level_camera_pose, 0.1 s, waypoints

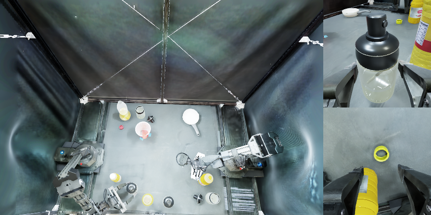R 234 1179 154, 0 100 0, 37 0 93, 53. L -148 1172 45, 80 16 58, 59 3 -81, 62. Camera 1250, 2 90 44, 100 -2 0
R559795288500600500537500593053 L463793261580516558559503419062

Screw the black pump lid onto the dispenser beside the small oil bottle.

R560800288502600500536499593053 L454790256586515548549500413047
